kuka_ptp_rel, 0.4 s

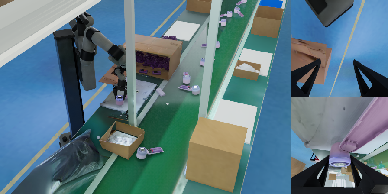R joints -74 66 -109 -123 77 72 19, 179 -287 58, -28 -32 -91, 79 -61 -3, 56. L joints -40 114 -96 -116 -53 -12 -16, 111 421 7, 0 1 -100, -82 57 0, 89. Torso joints 566. Base. Camera -428 -2119 1449, 33 74 -58, 92 -40 0

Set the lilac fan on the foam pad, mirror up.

R: PTP_REL {A1 -13.07, A2 -12.97, A3 -13.81, A4 4.39, A5 7.43, A6 -10.66, A7 0.04}
R: GRIP(49.2)
